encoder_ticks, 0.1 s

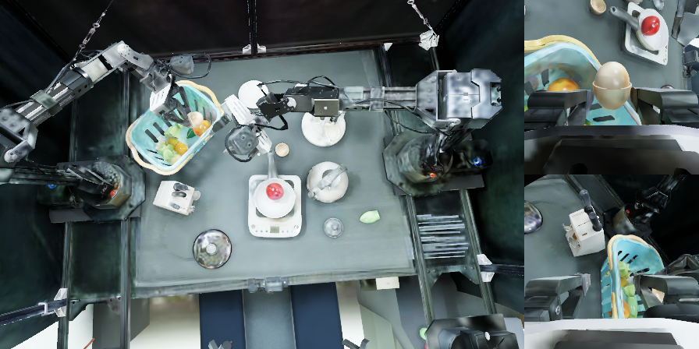R joints -13 12 2 41 30 -93, 52 109 220, -17 79 -59, 65 54 53, 51. L joints 53 -12 30 -45 76 56, 133 190 190, -42 -54 -73, -86 -1 51, 38. Camera -213 21 964, 23 -1 -97, -8 -100 -1
1900,2184,2068,2520,2392,991,51,2654,1917,2392,1534,2909,2685,38

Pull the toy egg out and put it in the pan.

1845,2202,2050,2619,2434,868,52,2660,1930,2361,1514,2927,2701,0
